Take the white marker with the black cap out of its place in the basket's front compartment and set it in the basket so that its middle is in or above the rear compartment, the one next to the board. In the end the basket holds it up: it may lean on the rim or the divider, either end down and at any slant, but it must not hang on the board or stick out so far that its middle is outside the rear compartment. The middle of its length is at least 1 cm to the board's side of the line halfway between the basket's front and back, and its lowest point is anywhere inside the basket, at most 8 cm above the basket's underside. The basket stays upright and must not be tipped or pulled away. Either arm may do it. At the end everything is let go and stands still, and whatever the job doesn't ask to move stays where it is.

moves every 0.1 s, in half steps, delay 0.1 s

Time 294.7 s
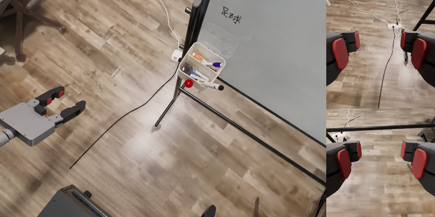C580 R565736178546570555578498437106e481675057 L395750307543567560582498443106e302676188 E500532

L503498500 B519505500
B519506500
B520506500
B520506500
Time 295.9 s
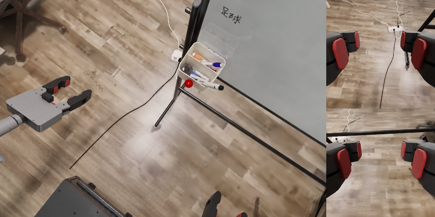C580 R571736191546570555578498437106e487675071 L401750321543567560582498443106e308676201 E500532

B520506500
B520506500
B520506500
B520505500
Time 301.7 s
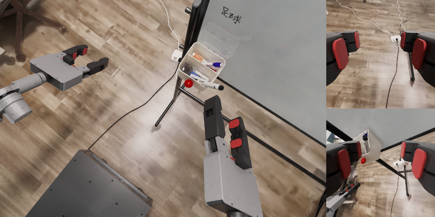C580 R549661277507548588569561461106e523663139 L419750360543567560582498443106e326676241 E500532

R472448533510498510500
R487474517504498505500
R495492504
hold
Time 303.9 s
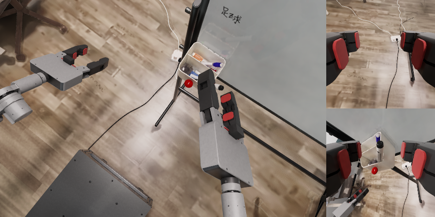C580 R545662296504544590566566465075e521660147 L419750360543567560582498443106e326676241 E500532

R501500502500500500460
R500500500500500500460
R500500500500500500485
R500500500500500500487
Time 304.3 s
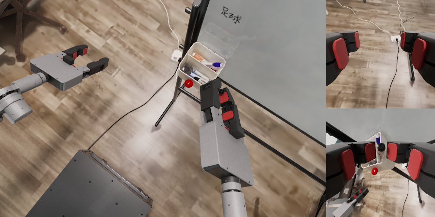C580 R545662296504544590566566465010e521660147 L419750360543567560582498443106e326676241 E500532

hold
hold
hold
R500492500
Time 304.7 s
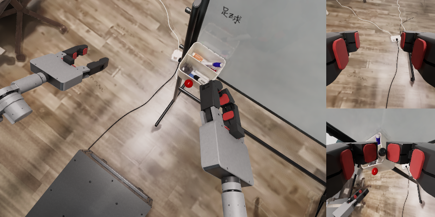C580 R545662296504544590566566465002e522660148 L419750360543567560582498443106e326676241 E500532

R500486500
R500476500
R500470500
R500464500
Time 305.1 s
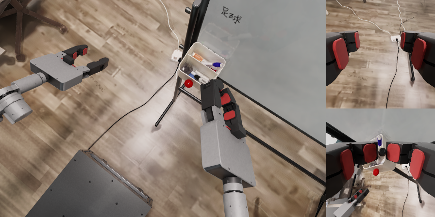C580 R546659296504544590566566464002e523659149 L419750360543567560582498443106e326676241 E500532

R500466500
R500480500
R500494500
hold
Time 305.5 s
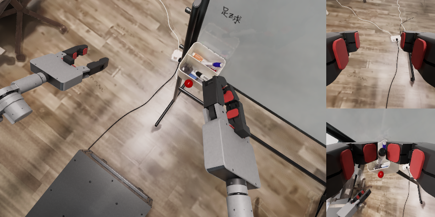C580 R546653296504543590566566465002e525656152 L419750360543567560582498443106e326676241 E500532

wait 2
R499482506
R498466511500496503498
R500448520500494503498
R500436530501494504498
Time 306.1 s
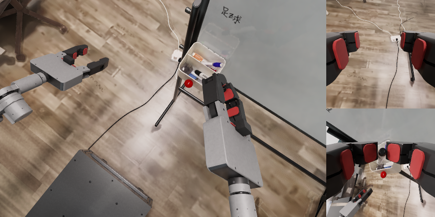C580 R545649298502544590566567466002e527652154 L419750360543567560582498443106e326676241 E500532

R511454544501496504498
R520474557501496504498
R523500558500496503498
R522520553500496503498
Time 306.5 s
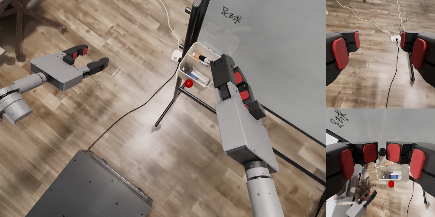C580 R548641307498544590565569467002e531643161 L419750360543567560582498443106e326676241 E500532

R512540533
R505552514e500514487
R501552504e500520480
R500552500
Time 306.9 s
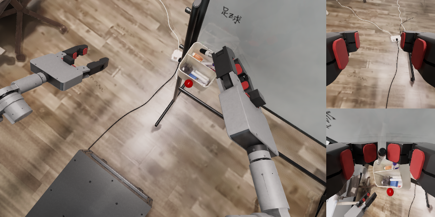C580 R550648314496543590564570469002e531642162 L419750360543567560582498443106e326676241 E500532

R502538499
R500530500
R500520500
R500512500
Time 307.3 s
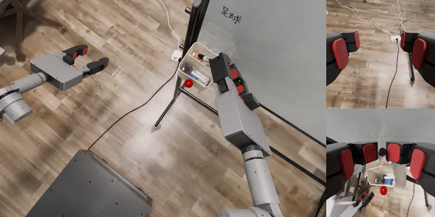C580 R550656314496544590564570469002e530645160 L419750360543567560582498443106e326676241 E500532

R500504500
hold
hold
hold
R502500499500500500540
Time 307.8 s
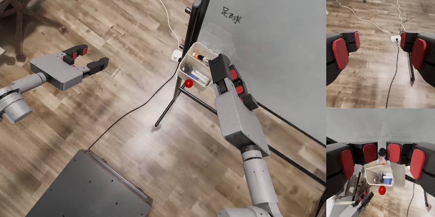C580 R550657314496544590564570469002e530646159 L419750360543567560582498443106e326676241 E500532

R505498496500500500540
R506492491500498500540
R506490485500500500540
R506488481500500500540
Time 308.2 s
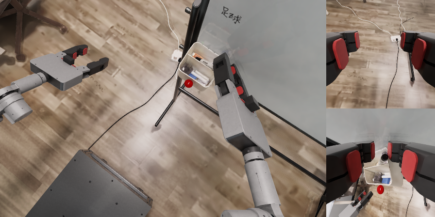C580 R551657312496544590565570469064e531646159 L419750360543567560582498443106e326676241 E500532

R505486479500500500530
R505488476498500501514
R504488475
R503490473
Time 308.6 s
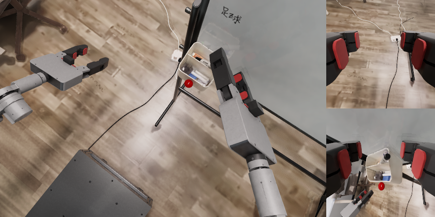C580 R552654308496544590565569469106e532646157 L419750360543567560582498443106e326676241 E500532

R501492482
R501474457
R503450430
R507448432
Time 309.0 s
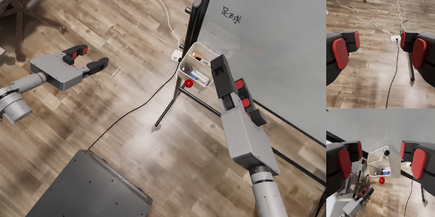C580 R551650300495544589565570469106e534647154 L418750361543567560582498443106e326676241 E500532

R505454446
R503474470
R501492492
hold
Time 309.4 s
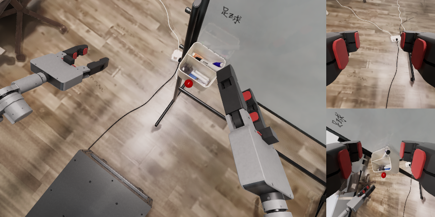C580 R553641291496544590565569469106e538646151 L419750360543567560582498443106e326676241 E500532

hold
hold
hold
hold
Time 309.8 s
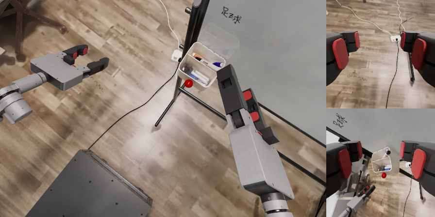C580 R553641291496544590565569469106e538646151 L419750360543567560582498443106e326676241 E500532

hold
hold
hold
hold
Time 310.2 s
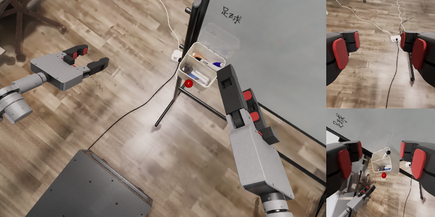C580 R553641291496544590565570469106e538646151 L419750360543567560582498443106e326676241 E500532

hold
hold
hold
hold
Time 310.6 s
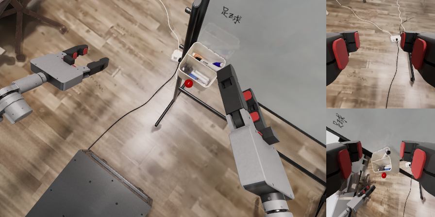C580 R553641291496544590565570469106e538646151 L419750360543567560582498443106e326676241 E500532

done
